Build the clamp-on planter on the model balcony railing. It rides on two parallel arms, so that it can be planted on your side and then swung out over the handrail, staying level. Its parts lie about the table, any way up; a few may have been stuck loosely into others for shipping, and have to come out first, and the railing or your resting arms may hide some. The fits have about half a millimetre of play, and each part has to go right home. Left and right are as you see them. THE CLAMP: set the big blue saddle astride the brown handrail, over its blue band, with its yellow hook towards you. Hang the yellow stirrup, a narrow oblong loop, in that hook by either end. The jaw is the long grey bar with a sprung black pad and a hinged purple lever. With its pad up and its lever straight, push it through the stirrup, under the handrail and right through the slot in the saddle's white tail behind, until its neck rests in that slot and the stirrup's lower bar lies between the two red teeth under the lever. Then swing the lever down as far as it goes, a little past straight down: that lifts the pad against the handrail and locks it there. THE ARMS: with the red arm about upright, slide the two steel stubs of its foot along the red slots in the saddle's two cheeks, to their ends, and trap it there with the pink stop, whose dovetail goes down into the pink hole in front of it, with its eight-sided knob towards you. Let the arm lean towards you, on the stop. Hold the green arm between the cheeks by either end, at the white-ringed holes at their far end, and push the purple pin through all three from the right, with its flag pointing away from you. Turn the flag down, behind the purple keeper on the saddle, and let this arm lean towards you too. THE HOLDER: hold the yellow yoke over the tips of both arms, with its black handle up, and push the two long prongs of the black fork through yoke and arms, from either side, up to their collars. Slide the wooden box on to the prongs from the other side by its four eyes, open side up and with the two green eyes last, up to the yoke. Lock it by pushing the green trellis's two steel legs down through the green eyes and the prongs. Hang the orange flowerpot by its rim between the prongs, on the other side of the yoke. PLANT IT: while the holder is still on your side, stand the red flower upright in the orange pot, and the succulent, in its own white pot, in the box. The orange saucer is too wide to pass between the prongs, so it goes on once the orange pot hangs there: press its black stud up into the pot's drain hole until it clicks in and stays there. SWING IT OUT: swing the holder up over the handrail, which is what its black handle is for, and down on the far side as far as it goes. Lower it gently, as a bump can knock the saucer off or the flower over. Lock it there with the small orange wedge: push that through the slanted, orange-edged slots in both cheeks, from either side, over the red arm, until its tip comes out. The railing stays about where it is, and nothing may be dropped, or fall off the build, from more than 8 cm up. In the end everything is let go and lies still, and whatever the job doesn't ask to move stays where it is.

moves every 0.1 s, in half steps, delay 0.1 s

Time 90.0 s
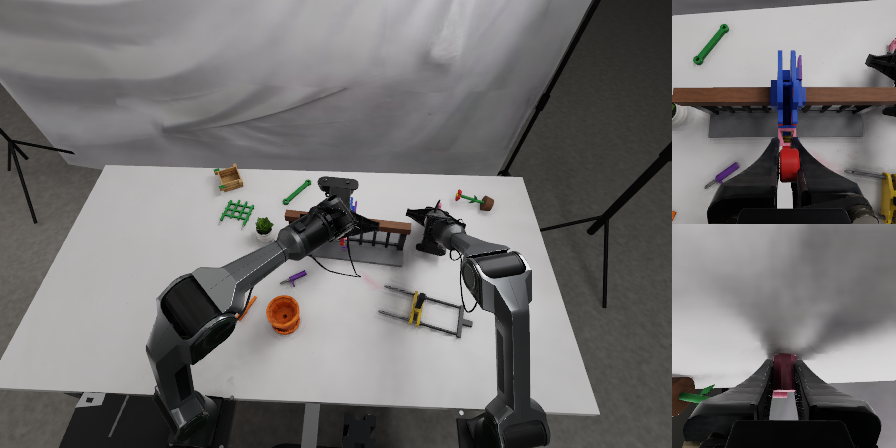C555 R577729414523570568406498534017 L503676370506584554599501489009

R501506496 L507496524509504498492
R501506496 L507496524509504498492
R501506496 L507496524511502498492
R501480496 L504496509509502496492
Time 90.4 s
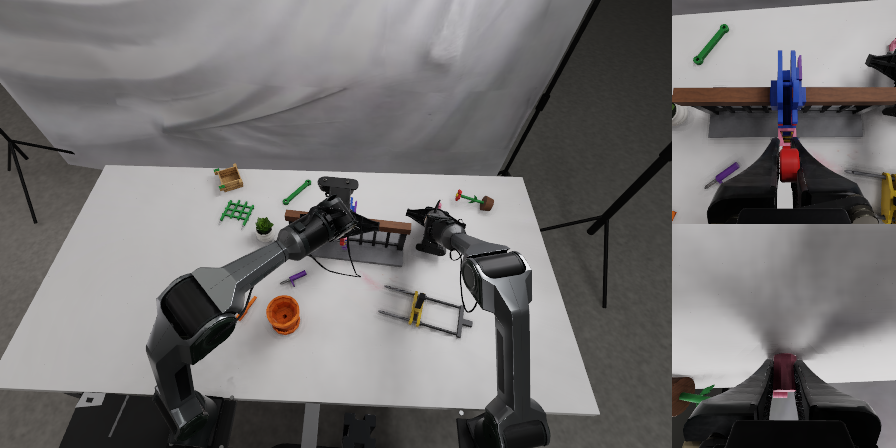C555 R577729414523569568406498534017 L503676370506584554599501489009

R501454496 L502496492509502496492
R524430475502506502490 L504496509509502498492
R548408460509514506490 L507496530508502500492
R523384454520504527490 L508494528506502499492
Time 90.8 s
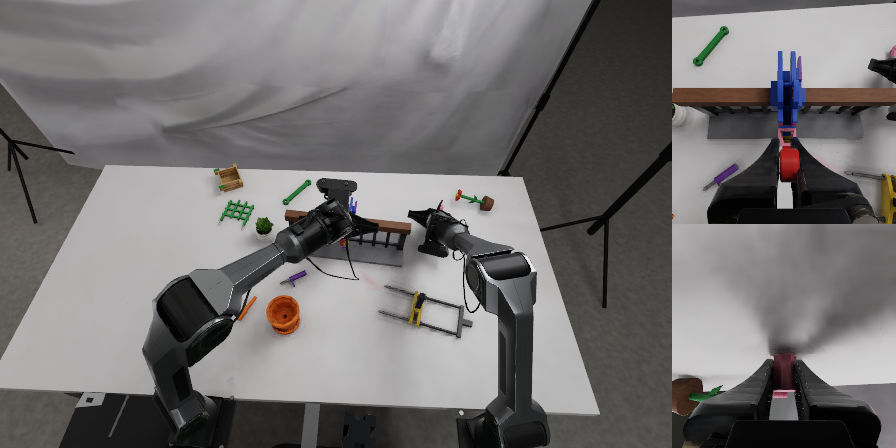C555 R579727409523572565407498536017 L503676370507583556599500489009

R485370458529490545490 L508494527506504499492
R420376472531470562490 L506494526507504497492
R376384484529458570490 L506494526509502498492
R357388488524454573490 L506494526509502498492
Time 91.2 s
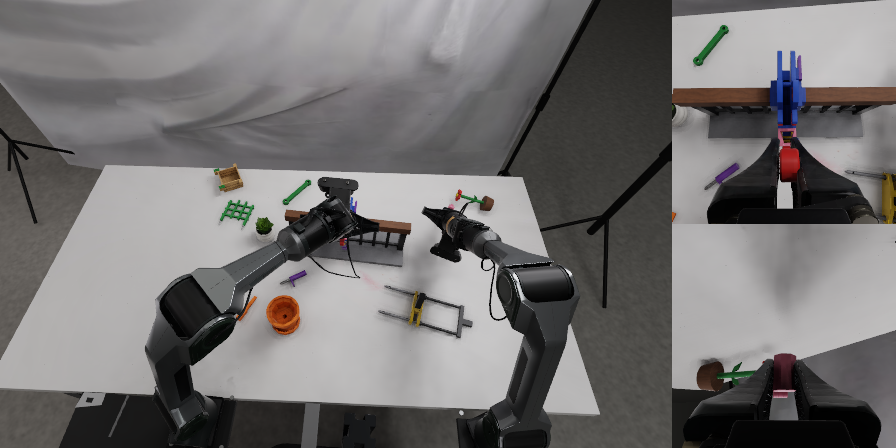C555 R577713401504569572409472532017 L503676370506583555599500488009

R352386485521454572490 L506494526509502498492
R359384470509458576490 L507494524509502498492
R366384457501460576490 L507494524509502498492
R381396436485464577490 L507494524509502498492
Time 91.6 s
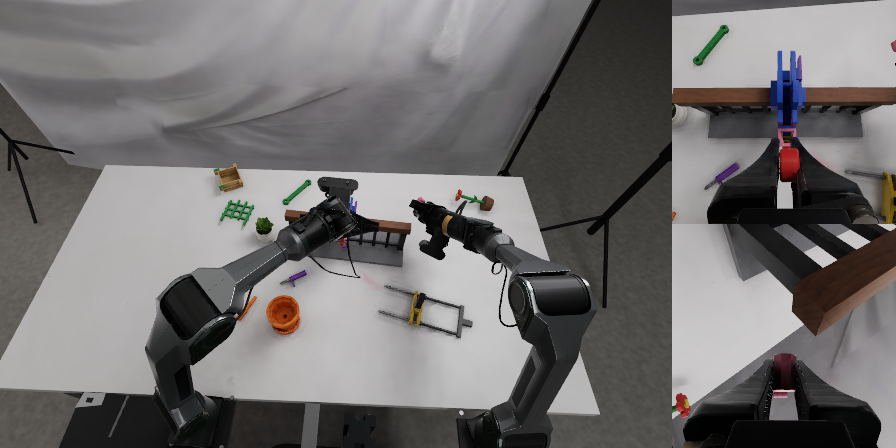C555 R553702398460557572425435510017 L503676370506584555599500488009

R393406420475466572490 L507494524509502498492
R413424406467468566490 L507494524509502498492
R426436399462470559490 L507494524509502498492
R448446412467476546490 L507494524509502498492
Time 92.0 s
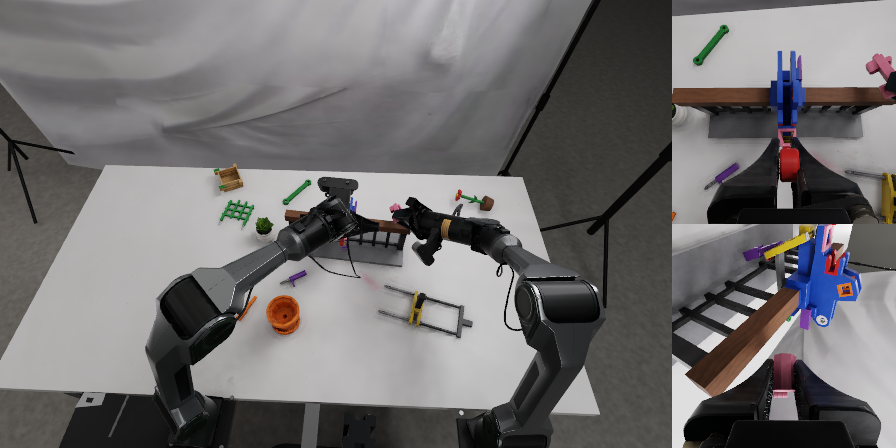C555 R535693384429546553454412514017 L503676370506584555599500488009

R463452428476480535490 L507494524509502498492
R478458460489488520490 L507494524509502498492
R487462483500494510490 L507494524509502498492
R493466496505496503490 L507494524509502498492
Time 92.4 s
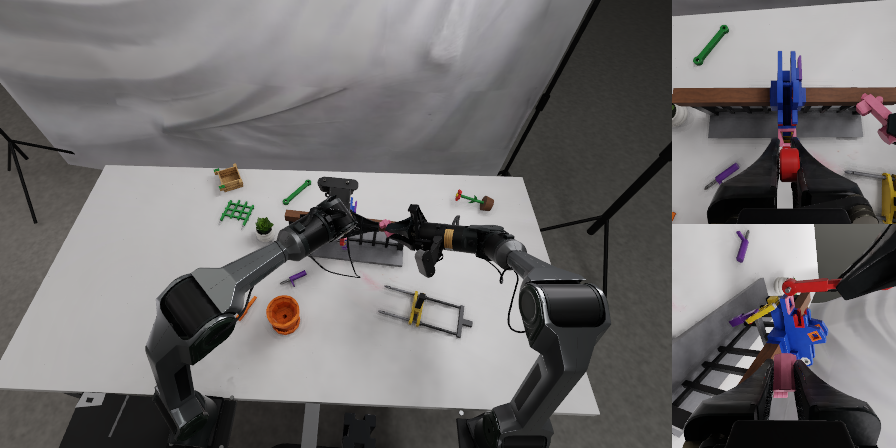C555 R529690373417540539469409527017 L503676370506584555599500488009

R494468501508498502490 L507494524509502498492
R494468501510498502490 L507494524509502498492
R494466501510498502490 L507494524509502498492
R494472501508498502490 L507494524509502498492
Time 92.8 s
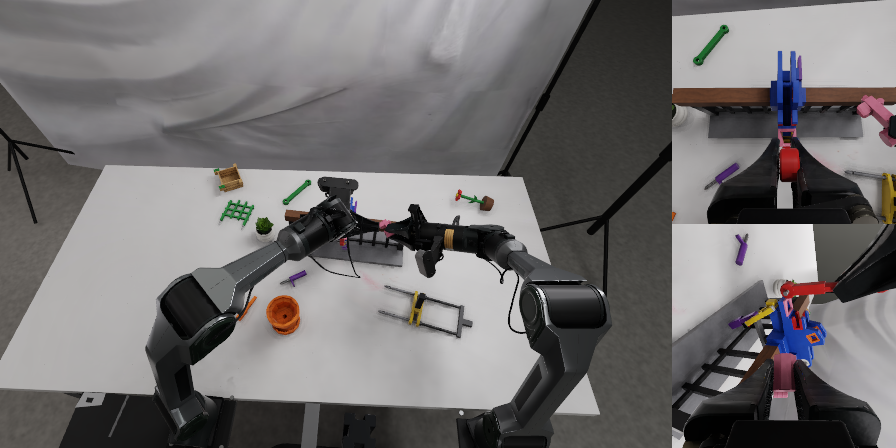C555 R529689373417540539469409527017 L503676370506584555599501488009

R495480503505498503490 L507494524509502498492
R497486503 L507494524509502498492
R497492503 L507494524509502498492
R498496502 L507494524509502498492
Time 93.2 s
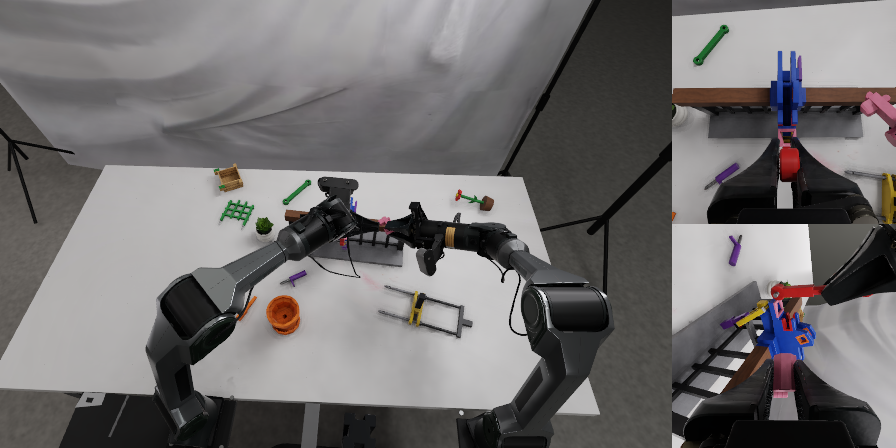C555 R529686373416538539470408524017 L503676370506584555599501489009

L507494524509502498492
L507494524509502498492
L507494524509502498492
L507494524509502498492
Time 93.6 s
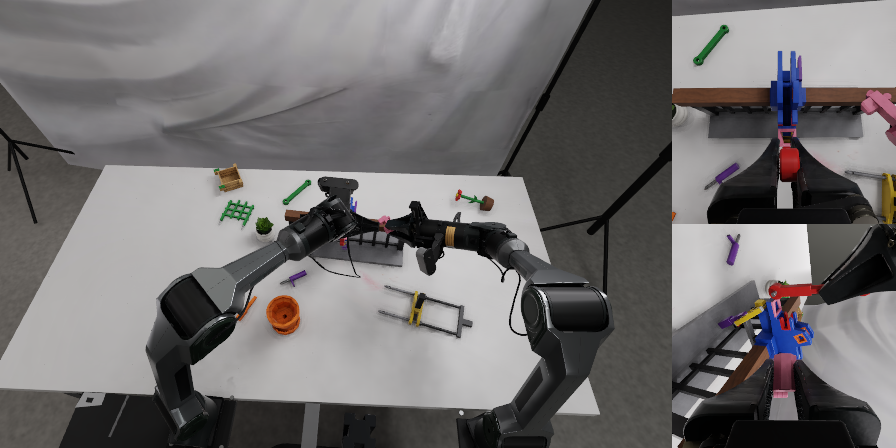C555 R529686373416537539470408524017 L503676370506584555599501489009

L503496513506502499492
L502498502502500498492
L502492498504500501492
L501486494506498501492
L504482501508498502492
L503480507510498502492
L503480513508498502492
L504484519508500502492
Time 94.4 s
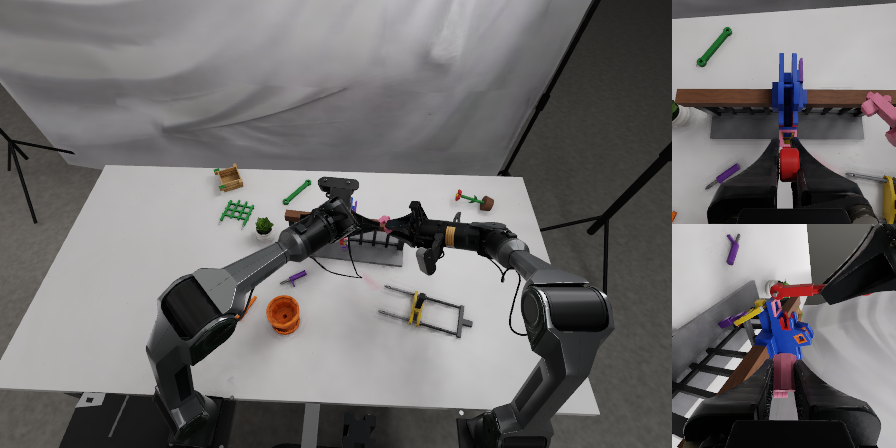C555 R529686373416537539470408524017 L503675371505583556599501490009

L505490522
L503496515
L502498509
L501496504
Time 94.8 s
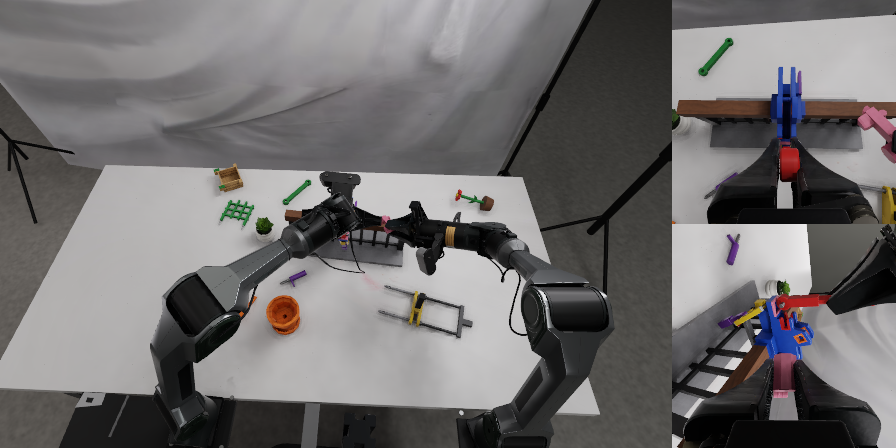C555 R529686373416537539470408524017 L504674373504581558600501490009

hold
hold
hold
hold
L500500498500504502492
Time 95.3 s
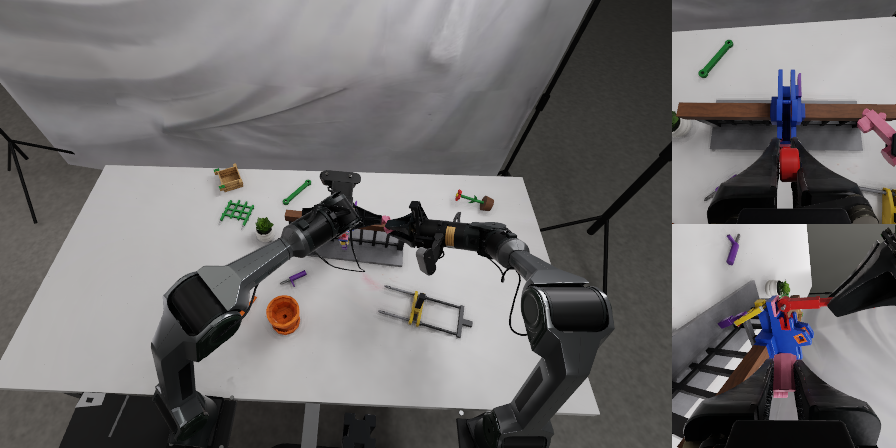C555 R529686373416537539470408524017 L504674374505581559600501490009

L501502496498508502492
L503502503498506502492
L505502507
L506502508
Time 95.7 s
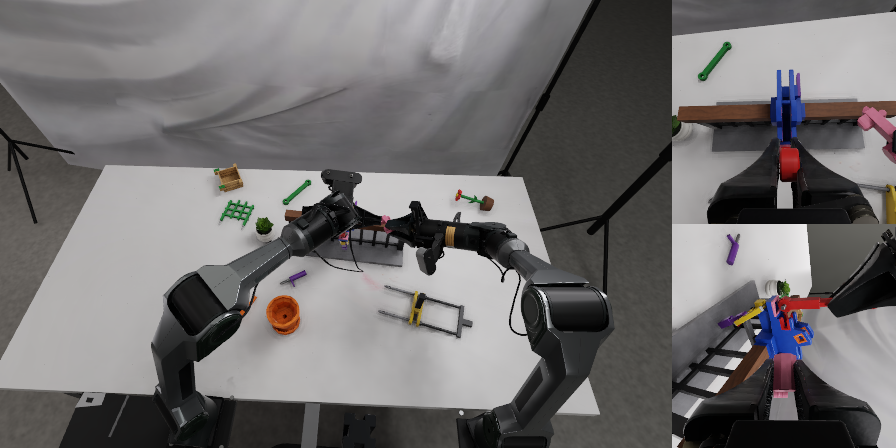C555 R529686373416537539470408524017 L504674374505581558599503487009

L505502507
L503502507
L501502504
L499500504
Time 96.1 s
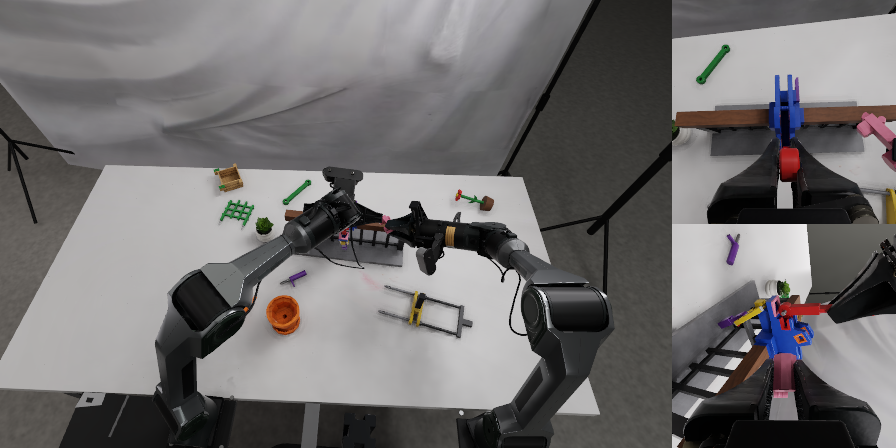C555 R529686373416537539470408524017 L505674376505581558599503487009

L498500502
L498502502
L497502503
L499502506
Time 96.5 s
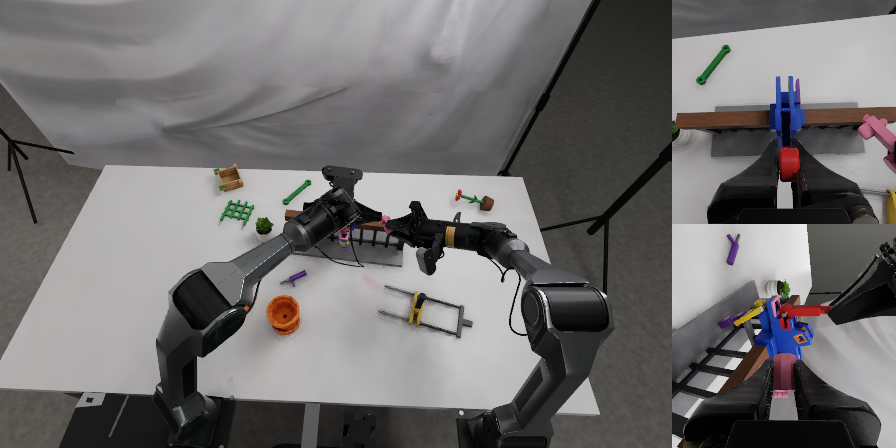C555 R529686373416537539470408524017 L505674377505581558599503487009

L500500510
L503500513
L503500515
L503502515
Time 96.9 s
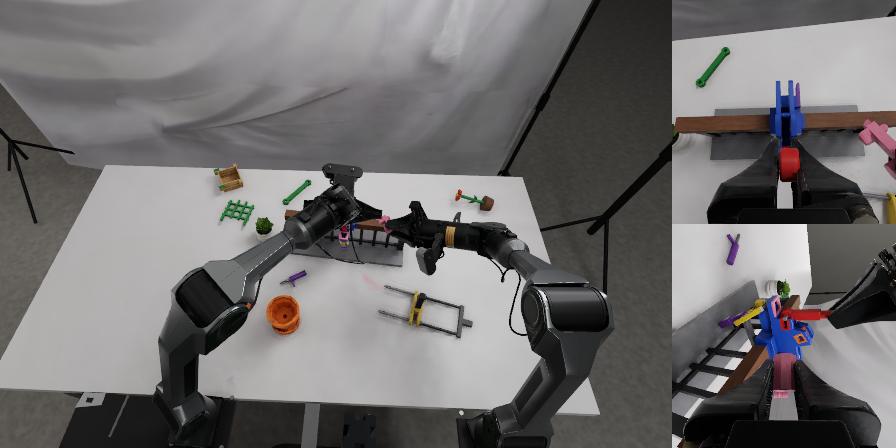C555 R529686373416537539470408524017 L505674378505581558599503487009

L502500511
L502498511
L501498513
L502498511
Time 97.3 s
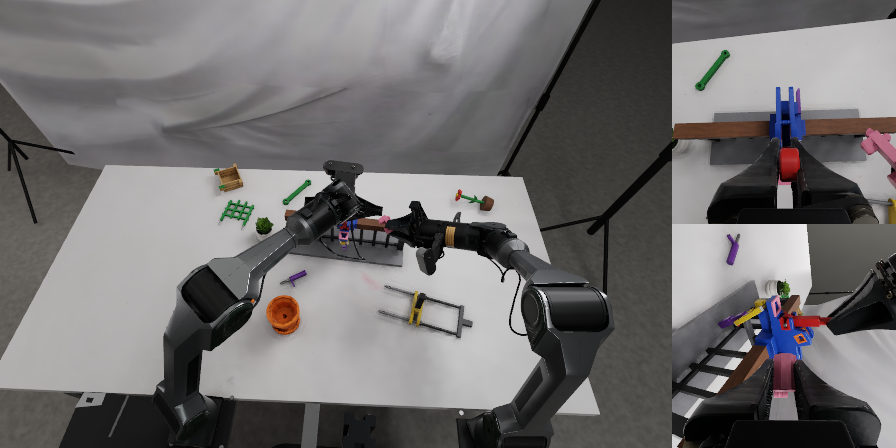C555 R529686373416537539470408524017 L505674381505581558599503487009

L501498504
hold
L501498504
hold
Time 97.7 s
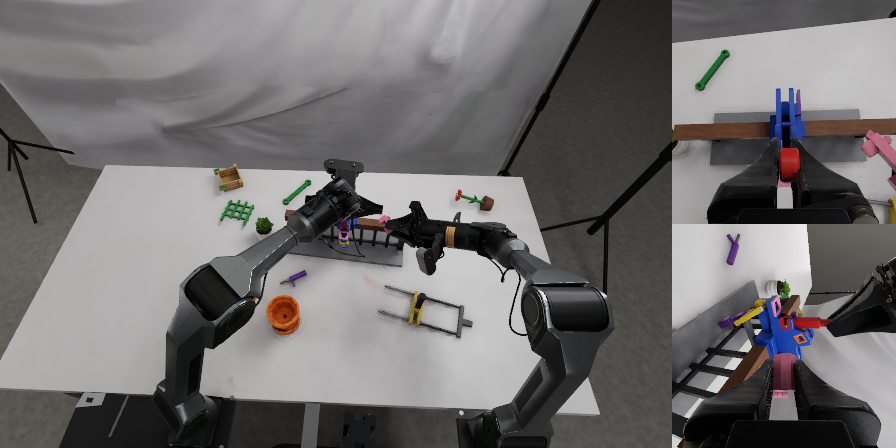C555 R529686373416537539470408524017 L506674381505582557599503487009

hold
hold
hold
hold
hold
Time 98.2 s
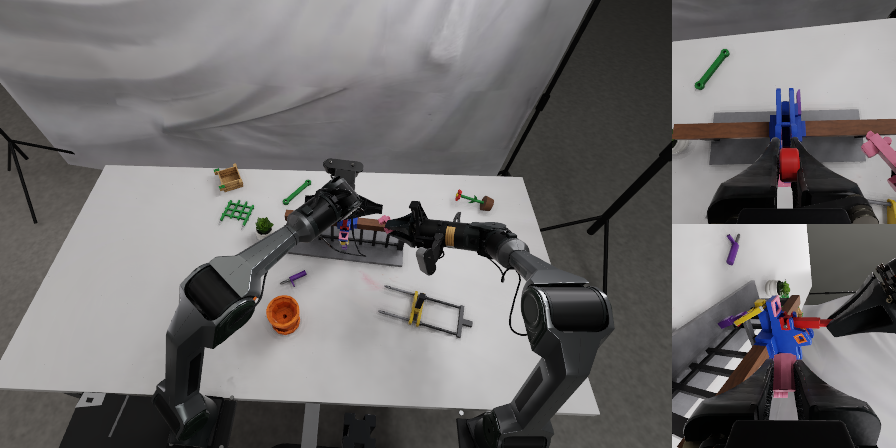C555 R529686373416537539470408524017 L505674381505582557599503487009

R501478496501500496490
R501458494504498493490
R485478468520494474490
R468510443537488453490
R453544428551482440490
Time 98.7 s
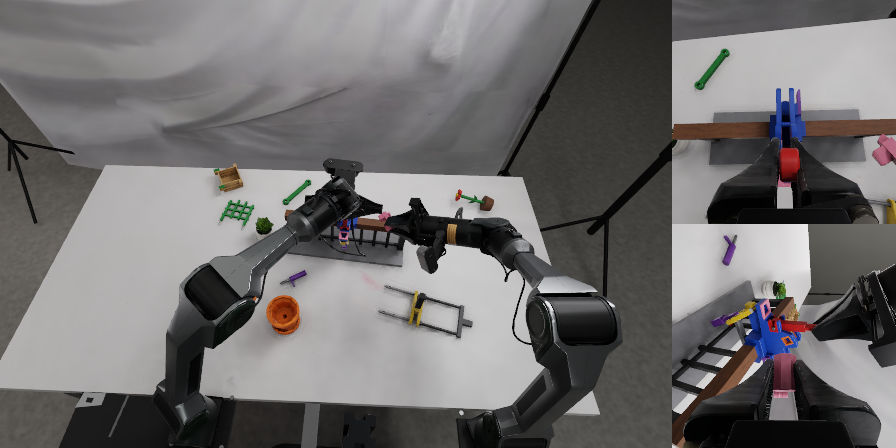C555 R527681370418540540464408517017 L505674381505582557599503487009

R449562427554476432490
R449544456558492433490
R446522484563508440490
R469500511554528441490
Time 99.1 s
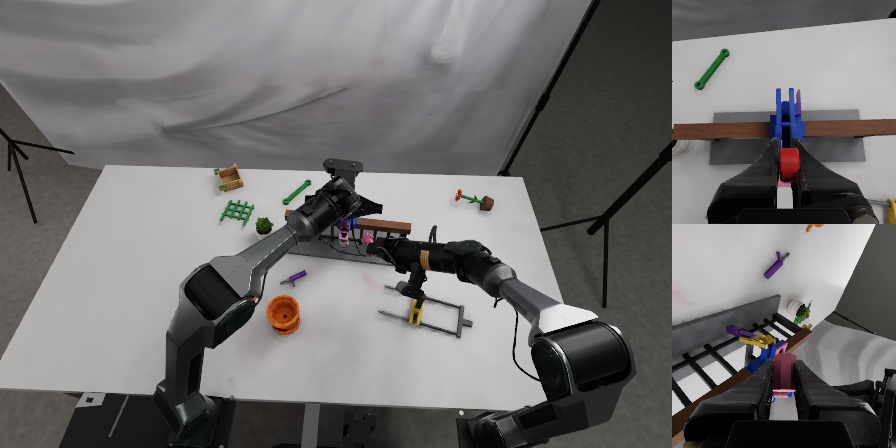C555 R517687359429553546434426484017 L505674381505582557599503487009

R495490530547540439490
R520480531531550437490
R532470532523550435490
R525470518510546430490
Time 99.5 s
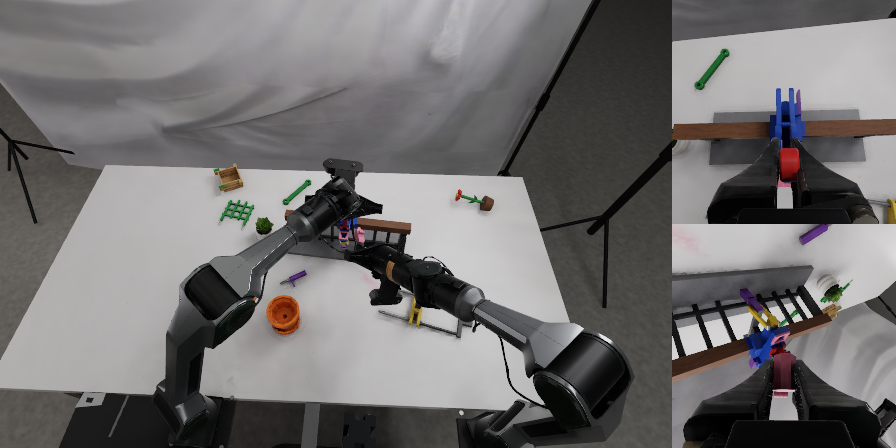C555 R515684363458557571412456483017 L505674381505582557599503487009

R517480506497544432490
R477510503487530442490
R444534504482520451490
R433552507483508467490
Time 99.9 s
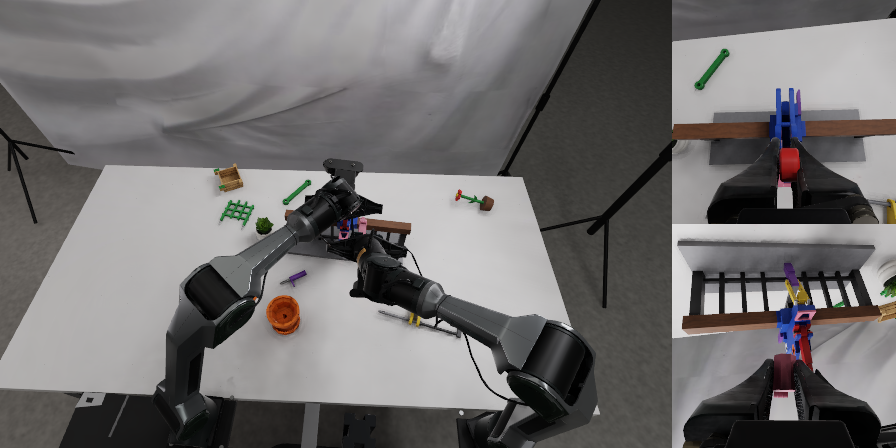C555 R514680364494565576401487503017 L505674381505582557599503487009

R441560509486500480490
R472556522492498488490
R494550536497500493490
R503530531
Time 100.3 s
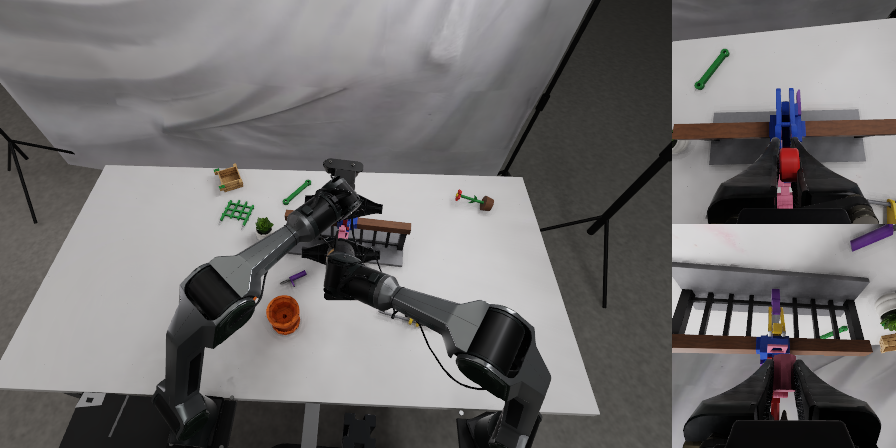C555 R505689365501571571400497504017 L505674381505582557599503487009

R505514524
R502502517
R501500513
R503500513
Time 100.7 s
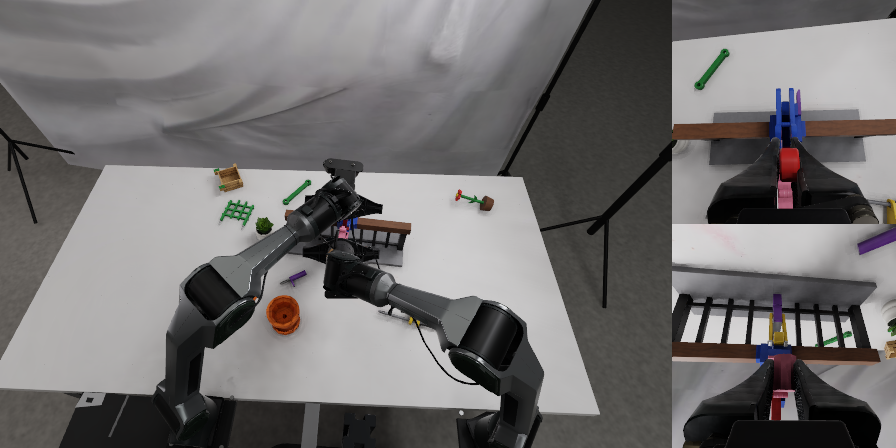C555 R505691367502572570400498504017 L505674381505582557599502487009

R503502513
R504502511
R503500507
hold
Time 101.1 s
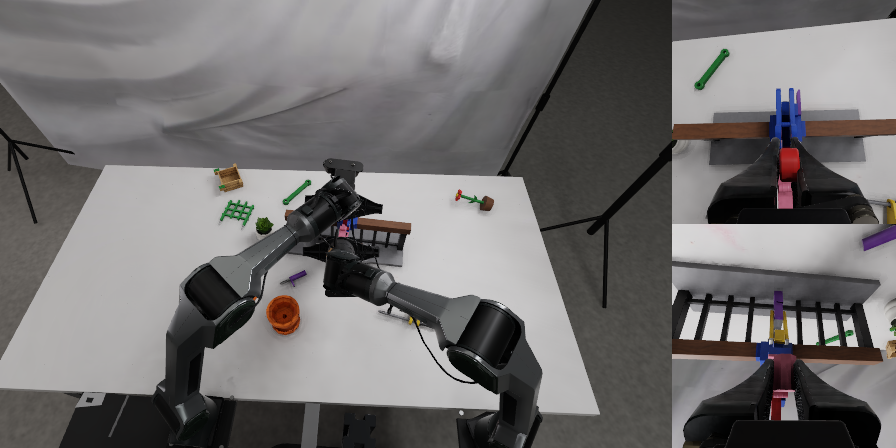C555 R506692368502571571400499504017 L505674381505582557599502487009

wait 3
R502500498
R505498497
R505498497
R503498497
R503500497
R505498497
R505498497
R503500497
R503498497
R502496498
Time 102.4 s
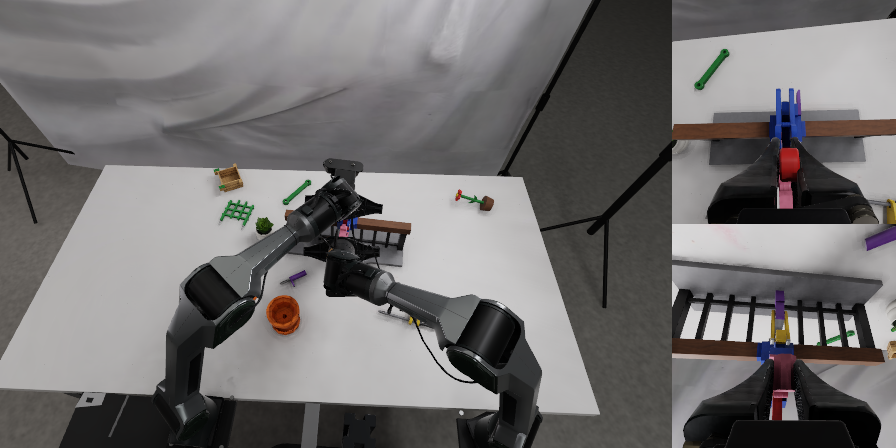C555 R506692368503571571400500504017 L505674382505582557599502487009

R500496498
hold
hold
hold
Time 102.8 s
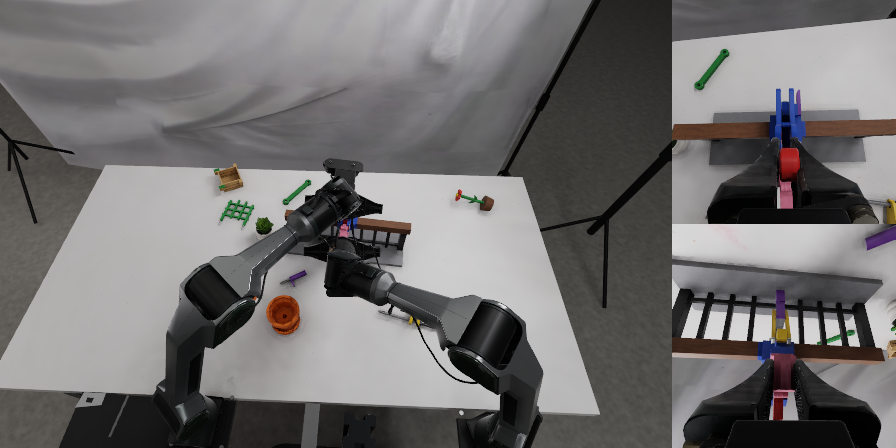C555 R506691368503571571400499504017 L505674382505582557599502487009

hold
R500506500
R500510500500502500490
R500514500
R498514502
R498516502
R498520502
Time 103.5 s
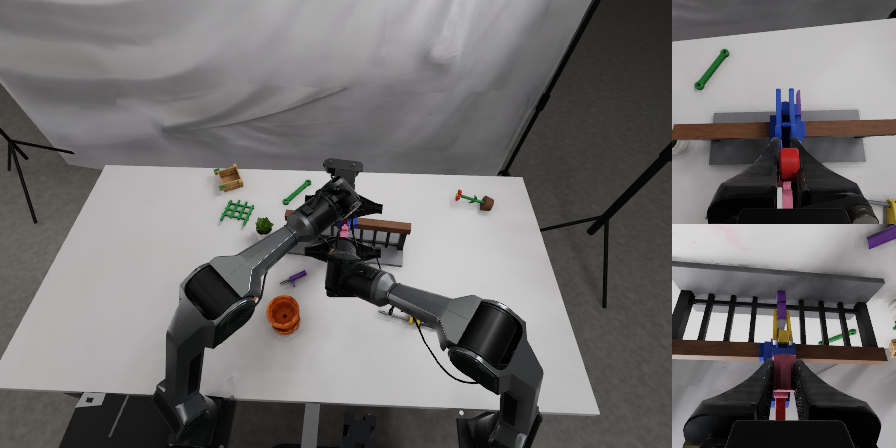C555 R507692368503570571400499505017 L505674382505582557599502487009

R498522500
R498524500
R498526502
R496526501
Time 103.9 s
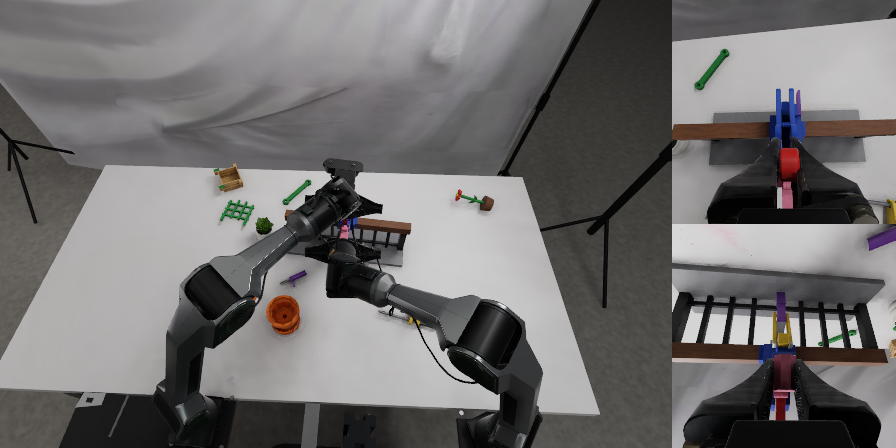C555 R507693368502570572400498505017 L505674382505582557599502487009

R496528501
R498528502
R498524502
R498520500
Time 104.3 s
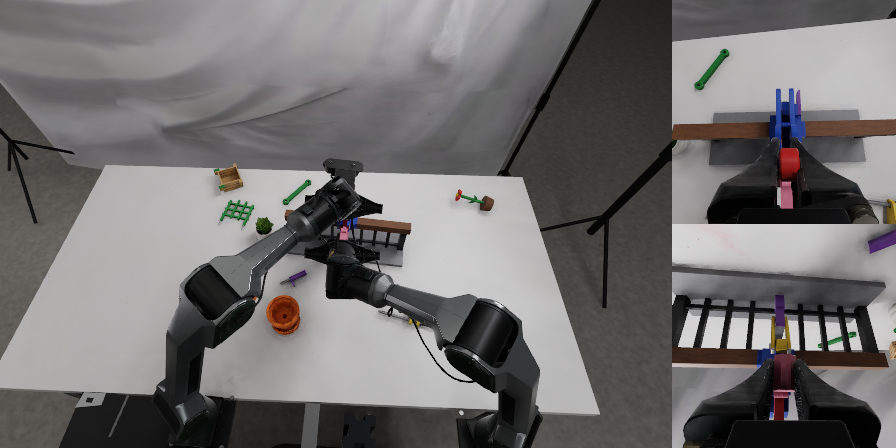C555 R506695369502570572400498505017 L505674382505582557599502487009

R498518500
R498514500
R498514500
R498514500
